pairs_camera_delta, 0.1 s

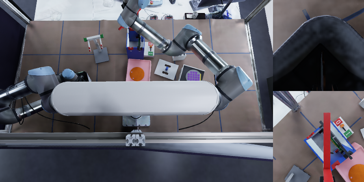R -49 -543 1215, 1 22 98, 74 65 -16, 14. L -502 -60 1519, 1 21 98, -46 87 -19, 27. Camera 1607, -1 -21 -98

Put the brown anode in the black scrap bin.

R: position x=+0 y=+0 z=+0 grip=-14 | L: position x=+0 y=+0 z=-1 rotation rx=+0.0 ry=+0.1 rz=+0.0 grip=+41
